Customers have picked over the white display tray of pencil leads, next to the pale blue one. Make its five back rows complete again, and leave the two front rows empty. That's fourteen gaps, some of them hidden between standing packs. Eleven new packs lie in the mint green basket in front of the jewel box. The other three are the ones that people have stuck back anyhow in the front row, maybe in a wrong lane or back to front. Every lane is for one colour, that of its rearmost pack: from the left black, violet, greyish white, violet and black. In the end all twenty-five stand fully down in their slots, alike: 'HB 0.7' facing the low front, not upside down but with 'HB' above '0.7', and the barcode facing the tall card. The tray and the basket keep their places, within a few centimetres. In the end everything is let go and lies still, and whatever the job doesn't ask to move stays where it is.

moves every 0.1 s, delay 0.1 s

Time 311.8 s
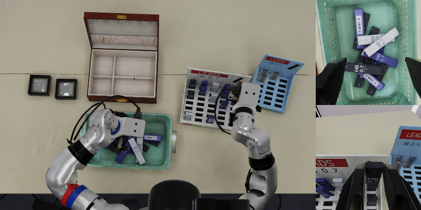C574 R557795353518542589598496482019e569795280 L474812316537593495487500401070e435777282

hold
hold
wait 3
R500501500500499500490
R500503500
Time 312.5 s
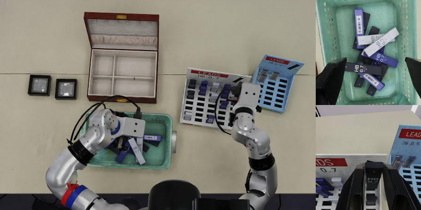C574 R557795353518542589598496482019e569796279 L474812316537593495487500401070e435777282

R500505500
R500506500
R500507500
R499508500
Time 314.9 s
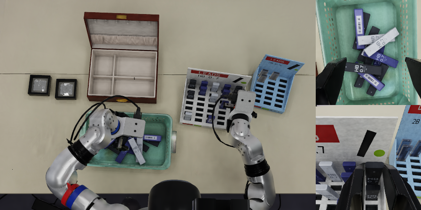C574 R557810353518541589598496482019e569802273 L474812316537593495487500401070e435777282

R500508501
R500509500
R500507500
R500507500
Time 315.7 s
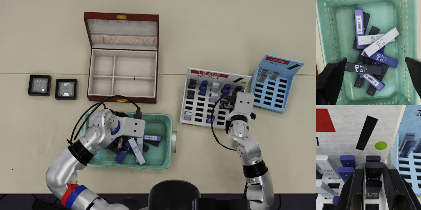C574 R557814353518541589598496482019e568804272 L474812316537593495487500401070e435777282

R500507500
R500504500
R500502500
hold
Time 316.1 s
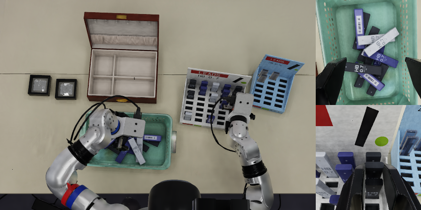C574 R557816353518541589598496482019e568804272 L474812316537593495487500401070e435777282

hold
hold
R500502500499499500514
R500502500499499500509
R500501500499500500505
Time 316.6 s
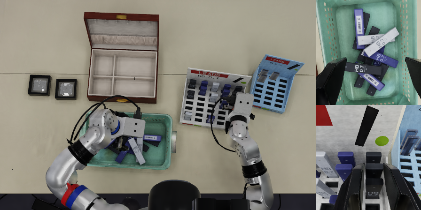C574 R557816353517542589598497483028e568804272 L474812316537593495487500401070e435777282

hold
hold
hold
hold
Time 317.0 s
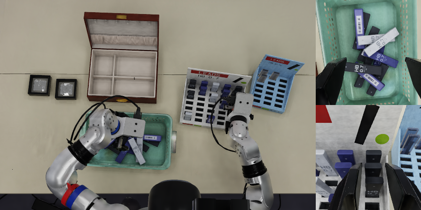C574 R557816353518542589598496482028e568804272 L474812316537593495487500401070e435777282

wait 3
R499488495
R497475490
R481473491488499502500
R467478494476499503500
R449495487470499503500
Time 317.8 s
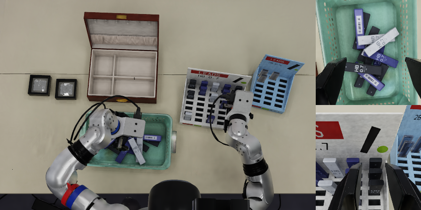C574 R551806353518551584598496482028e564801278 L474812316537593495487500401070e435777282

R442512477469499502500
R443521469486499500500
R447524465501500498500
R452523464515499497500
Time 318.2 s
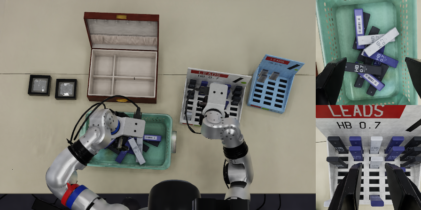C574 R532812344517568571598494482028e554801285 L474812316537593495487500401070e435777282

R456520466522499497500
R466515473522499498500
R474507481521499498500
R485501490513499499500
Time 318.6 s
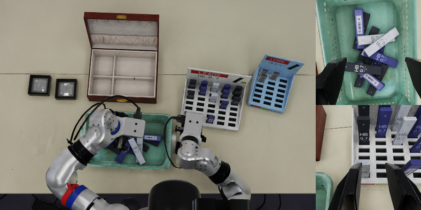C574 R520819334520550584598493481028e553810277 L474812316537593495487500401070e435777282

R491499495506499500500
R494498498
R496500498
R496500499
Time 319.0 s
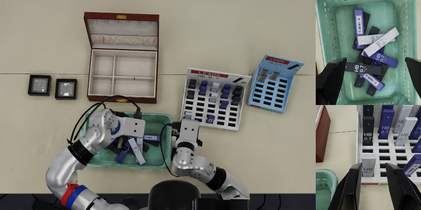C574 R519819333520546586598493481028e552811275 L474812316537593495487500401070e435777282

R497500499
R498500499
R498500499
hold
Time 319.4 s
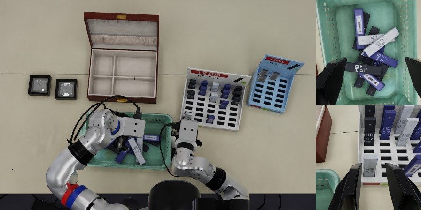C574 R518819333520545587598494481028e552812274 L474812316537593495487500401070e435777282

hold
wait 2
R500504507
R501508514501499501500
R502510518
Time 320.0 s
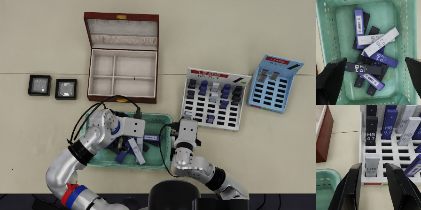C574 R518820334518546587598495482028e552812275 L474812316537593495487500401070e435777282

R502508517501499501500
R502504512
R502500506e496503498
R503498504501501500481e496503497
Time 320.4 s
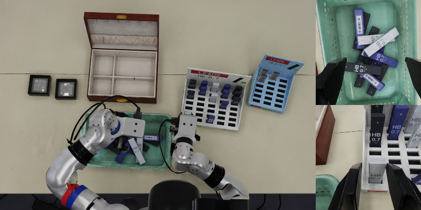C574 R517823338516546587599496484028e551811275 L474812316537593495487500401070e435777282

R504498503501501500481
R502498502501501500490
R502499502500501500490
R502499501500501500490
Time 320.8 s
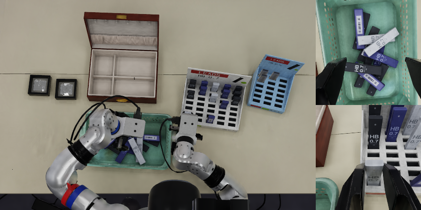C574 R518822339517545588599496483020e551812274 L474812316537593495487500401070e435777282

R502499501
hold
hold
hold
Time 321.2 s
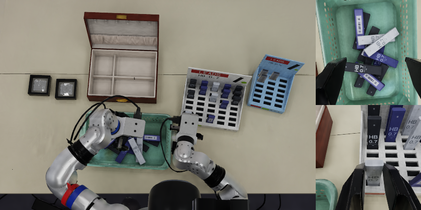C574 R518822339517545587598496483020e551812275 L474812316537593495487500401070e435777282

R500495500
R499491500
R499485500
R498483499
R498482499
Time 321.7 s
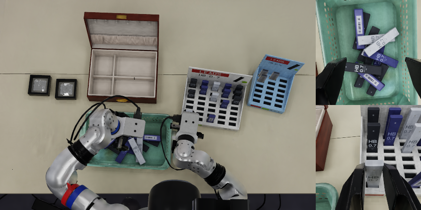C574 R519818339518545588598495482020e550811276 L474812316537593495487500401070e435777282

R498481499
R500476501502499500490e491498505
R503471502503499500490e491498506
R511460509509500499490
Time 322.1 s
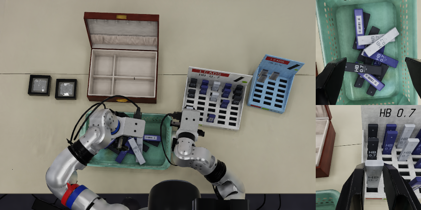C574 R518809340518543589598497482019e550809279 L474812316537593495487500401070e435777282

R517452514513499499490
R524452520512499499490
R528454524510499500490
R531474526500499501490e513481512
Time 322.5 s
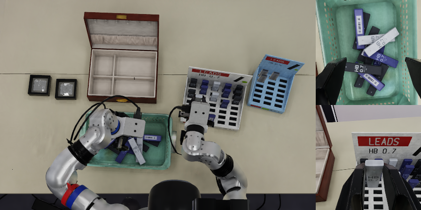C574 R527791346519527594598497481019e552804284 L474812316537593495487500401070e435777282

R533495527492500502490e512483509
R528511523487500503490
R523515518487500503490
R511512510491499502490
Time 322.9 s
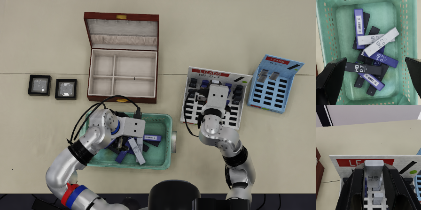C574 R537791354518538591598497481019e556798287 L474812316537593495487500401070e435777282

R504506504495499501490
hold
hold
hold
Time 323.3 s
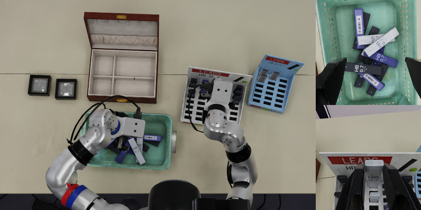C574 R538793355518542589598497482019e557797287 L474812316537593495487500401070e435777282

hold
hold
hold
hold
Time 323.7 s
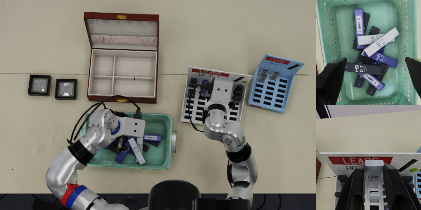C574 R538793355517542589598498482019e557797287 L474812316537593495487500401070e435777282

R503503502501501499490
R506506504501502498490
R506505504501502498490
R503504502
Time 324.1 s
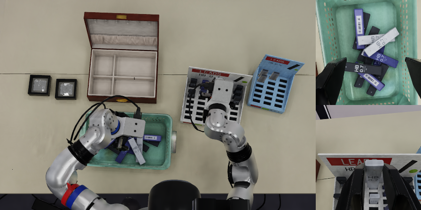C574 R539794356518541589598497481019e557797287 L474812316537593495487500401070e435777282

R501503500
R501503500
R501503500
R501503500
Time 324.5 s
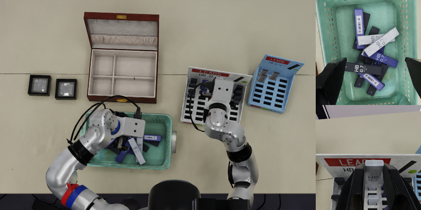C574 R539794356518541589598497481019e557797287 L474812316537593495487500401070e435777282

hold
hold
hold
hold
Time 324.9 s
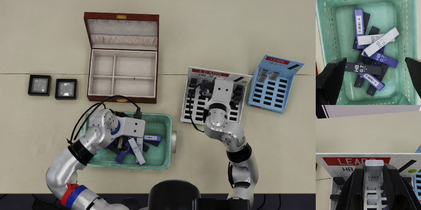C574 R539795356519541589598496481019e557797287 L474812316537593495487500401070e435777282

R501502500500501500490
R501504500
R501506500
R499507500
R499507500
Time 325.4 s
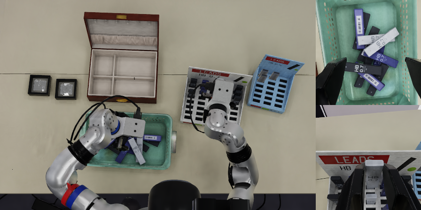C574 R540797356520541589598496480019e558798286 L474812316537593495487500401070e435777282

R499506500
R498504500
R498504500
R498506500
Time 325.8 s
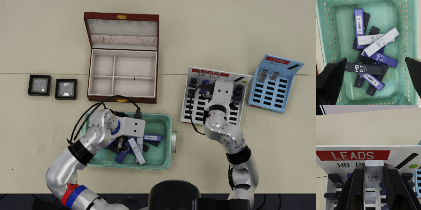C574 R540799356520541589598496479019e558800285 L474812316537593495487500401070e435777282

R498506499
R498505500
R498506500
R498506500
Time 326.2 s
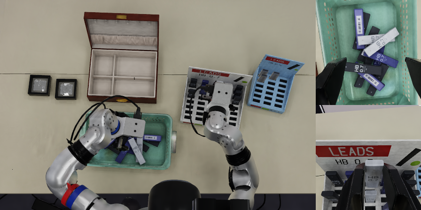C574 R540802356520541589598496480019e558801284 L474812316537593495487500401070e435777282

R498506500
R498506500
R498506500
R498507500
